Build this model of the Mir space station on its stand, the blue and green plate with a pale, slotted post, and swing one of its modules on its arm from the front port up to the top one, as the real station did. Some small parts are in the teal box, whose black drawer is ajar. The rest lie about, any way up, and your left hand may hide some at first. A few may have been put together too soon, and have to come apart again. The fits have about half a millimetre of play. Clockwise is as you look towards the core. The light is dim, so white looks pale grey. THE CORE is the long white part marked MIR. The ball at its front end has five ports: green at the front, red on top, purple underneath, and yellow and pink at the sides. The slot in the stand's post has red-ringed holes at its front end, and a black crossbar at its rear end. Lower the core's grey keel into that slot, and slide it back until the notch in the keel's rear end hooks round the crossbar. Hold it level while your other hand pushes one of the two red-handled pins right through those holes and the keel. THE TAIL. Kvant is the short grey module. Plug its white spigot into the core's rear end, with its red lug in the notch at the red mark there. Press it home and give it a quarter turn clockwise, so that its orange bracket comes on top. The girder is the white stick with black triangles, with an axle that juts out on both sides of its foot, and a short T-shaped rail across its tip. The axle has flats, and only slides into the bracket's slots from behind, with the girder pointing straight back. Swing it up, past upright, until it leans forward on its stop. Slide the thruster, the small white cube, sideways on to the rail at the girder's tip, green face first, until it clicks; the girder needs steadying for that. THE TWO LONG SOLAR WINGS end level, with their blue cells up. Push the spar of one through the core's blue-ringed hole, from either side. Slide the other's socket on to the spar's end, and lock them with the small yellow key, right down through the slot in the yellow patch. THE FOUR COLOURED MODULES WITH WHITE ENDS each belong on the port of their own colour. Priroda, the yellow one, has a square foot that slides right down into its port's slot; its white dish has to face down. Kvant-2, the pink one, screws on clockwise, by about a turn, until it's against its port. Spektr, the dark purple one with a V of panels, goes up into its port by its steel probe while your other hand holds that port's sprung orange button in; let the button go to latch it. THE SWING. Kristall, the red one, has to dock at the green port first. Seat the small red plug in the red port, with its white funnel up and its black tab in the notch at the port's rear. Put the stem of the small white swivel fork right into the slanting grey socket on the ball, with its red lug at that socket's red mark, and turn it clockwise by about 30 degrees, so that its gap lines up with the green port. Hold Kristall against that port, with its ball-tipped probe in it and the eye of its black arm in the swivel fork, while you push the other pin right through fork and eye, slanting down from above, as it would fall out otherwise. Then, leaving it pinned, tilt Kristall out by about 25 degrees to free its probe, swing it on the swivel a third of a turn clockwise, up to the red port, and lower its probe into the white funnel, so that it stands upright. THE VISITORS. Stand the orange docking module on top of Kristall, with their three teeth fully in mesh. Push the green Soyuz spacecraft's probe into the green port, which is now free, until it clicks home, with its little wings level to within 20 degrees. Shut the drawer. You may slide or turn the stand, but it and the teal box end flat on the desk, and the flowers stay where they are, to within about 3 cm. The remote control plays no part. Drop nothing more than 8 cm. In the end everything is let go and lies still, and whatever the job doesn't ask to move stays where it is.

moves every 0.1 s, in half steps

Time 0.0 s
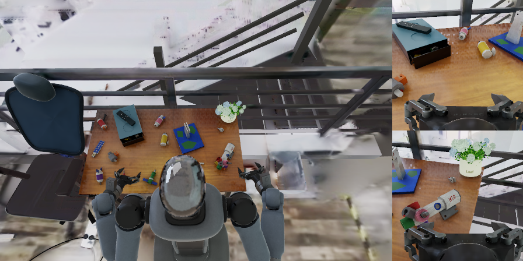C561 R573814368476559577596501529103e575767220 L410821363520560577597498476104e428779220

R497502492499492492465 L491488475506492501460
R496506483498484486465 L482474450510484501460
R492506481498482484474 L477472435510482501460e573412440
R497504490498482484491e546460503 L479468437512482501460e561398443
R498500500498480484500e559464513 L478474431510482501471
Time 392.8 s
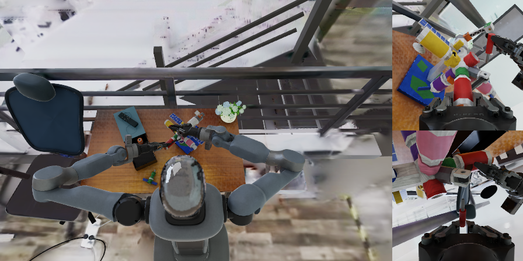C561 R463776408408519535461466415012e612751341 L465802395586534538550429450034e355721310

L502498504
L502498504
L500500500
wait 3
R505506493500498500490
R509512489
R511516489500498498490
R507510493
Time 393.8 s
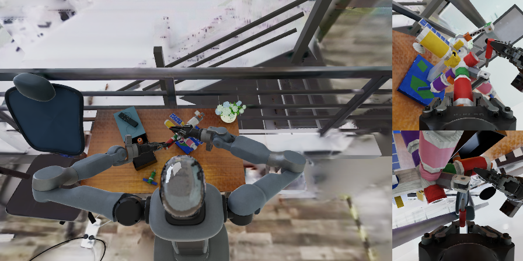C561 R464778407408520534461466414012e612751340 L465802395586534538550429450034e355721310

R507508495
R507510493500498500490
R507512491
R509510493498498500490
R509510493
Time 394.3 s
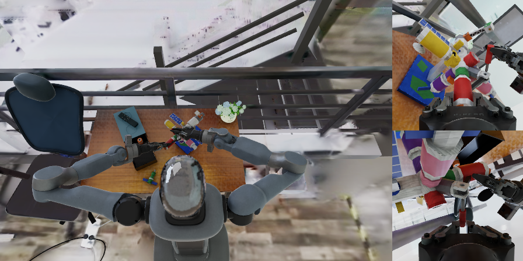C561 R466780405407520532463466414012e613751338 L465802395586534538550429450034e355721310

R506508497
R504506498
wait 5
R502502500
R502504498
R502506498
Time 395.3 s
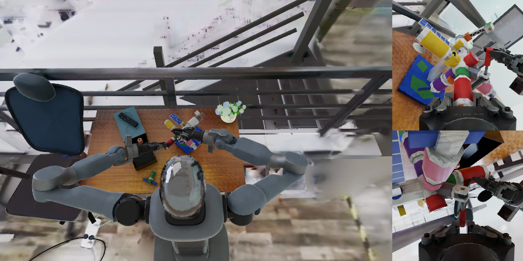C561 R467781404407520532463466414012e614750337 L465802395586534538550429450034e355721310

R502506496
R504506496
R505506495
R505508493
R507510493
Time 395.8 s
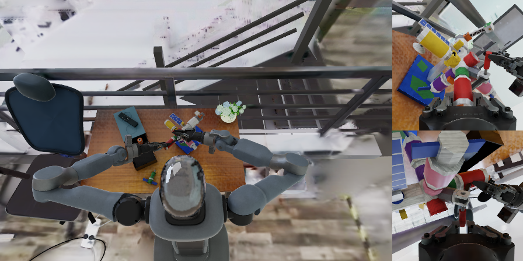C561 R468783403407520532463466414012e615751336 L465802395586534538550429450034e355721310

R507510493
R507510493
R507510493
R505508493
R505508495
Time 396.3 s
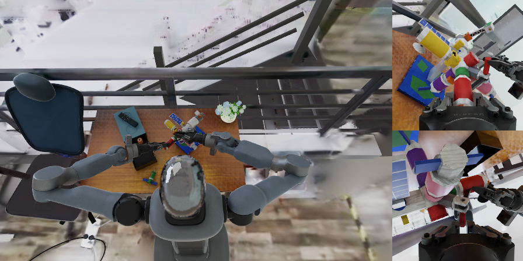C561 R469785402407520532463466414012e616751335 L465802395586534538550429450034e355721310

R504506496
R504506496
R502504496
R502504496
R502506498
R500500500
hold
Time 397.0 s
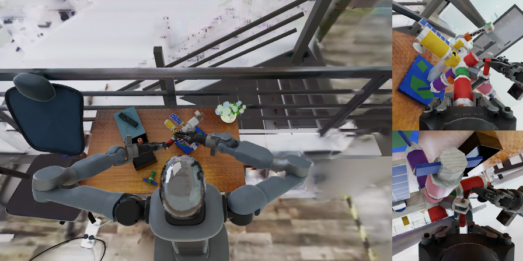C561 R470785401407520532463466414012e616751334 L465802395586534538550429450034e355721310

hold
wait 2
R500500500500500500514 L500500500500500500514
R500500500500500500512 L500500500500500500512
R500500500500500500510 L500500500500500500510
hold
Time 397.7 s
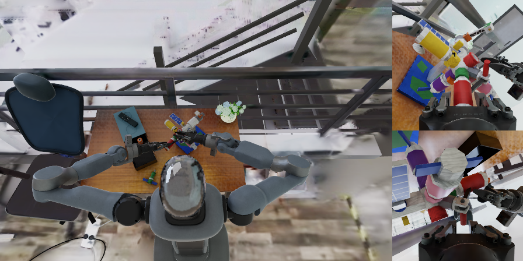C561 R470785401407520532463466414022e617750333 L465801395586533538550429450044e355721309

hold
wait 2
R523496491 L477494489
R548490483 L456484481
R563486479 L448478480
R563482477 L452472480502498498500
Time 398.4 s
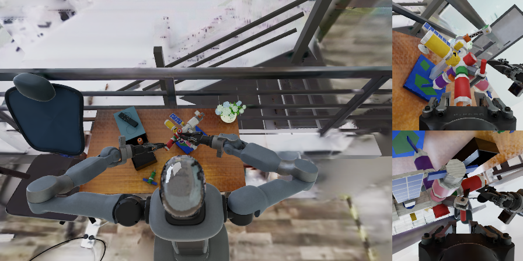C561 R480784398407520532463466414022e622746326 L456798391586534538550429450044e353723298

R538488486 L473482489
R538488486 L489474495505494495511
R553484478 L495460493507492493511
R567486480 L493454493509488493508
R536490488 L492448479513484489500
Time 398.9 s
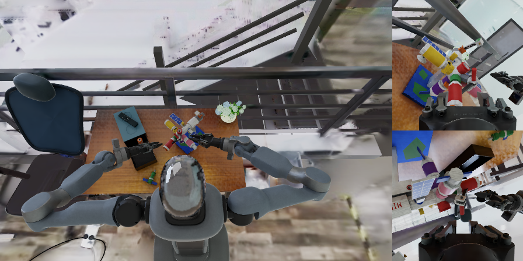C561 R493781394407520532463466414022e627739314 L452790389584526547550429450055e353729282

R510496497 L490446461516478484500
R498496498 L489488452518476482500
L493528453518476482500
L496562465512480483500
L500564484510484487500
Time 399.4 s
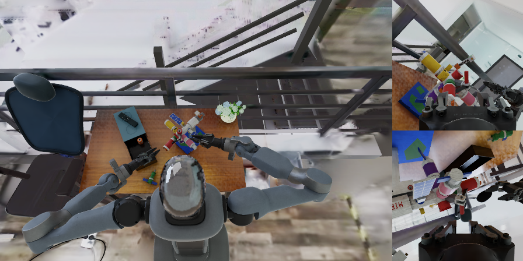C561 R493781393407520532463466414022e628738313 L449791381575504566549429449055e355735267

L498560496507488493500
L498544496504492496500
L505528507e509558473
L512514518502496498500e516576450
L512504521504496496500
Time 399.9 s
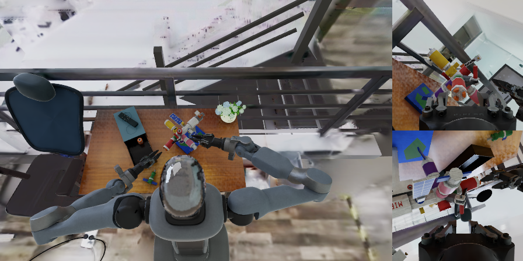C561 R493780393407520532463466414022e628738313 L451799382571500570549429450055e355741274

L511506513
L507506513
L507504511500498500500
L507506509
L507506507
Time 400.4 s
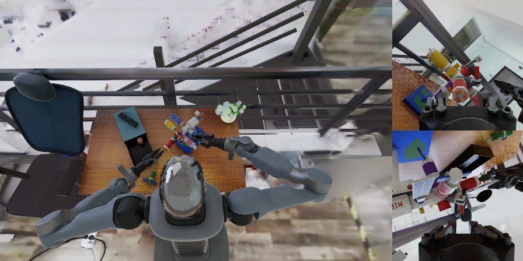C561 R493780393407520532463466414022e628738313 L454800385571498571549429449055e357749271

L507506509500498500500
L505506507
L502504502
hold
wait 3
L513506508504494496500
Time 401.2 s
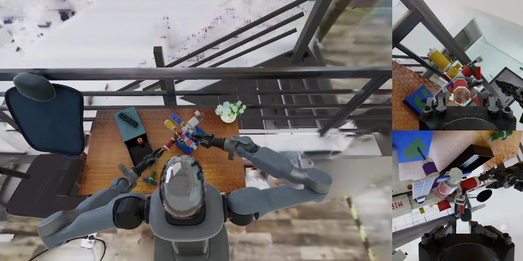C561 R493780393407520532463466414022e628738313 L454800386570498571549429449055e358751270

L524508515507488495500
L526508515505488493500
L520502514505490495500
L511502509502494496500
L509498507
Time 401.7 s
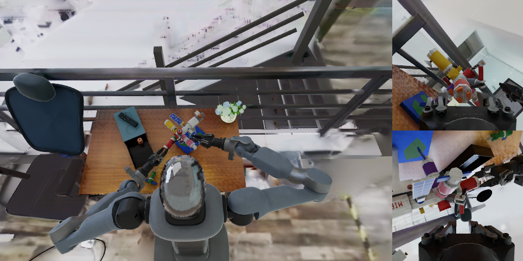C561 R493780393407520532463466414022e628738313 L460802389563492577551429451055e364765266

L507498509
L509498509
L509500509
L509500509
L509500509
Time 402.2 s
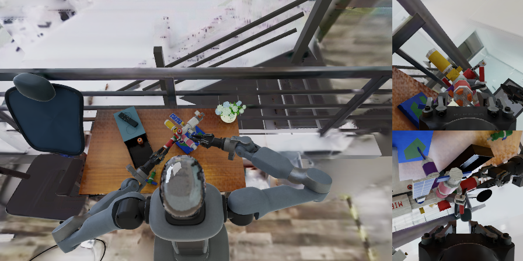C561 R493780393407520532463466414022e628738313 L461802391563492577551429451055e366768267

L505498507
L504500502500498500460
L502500500500498500460e507508495
L504498498502500498460
L500500498500500498466
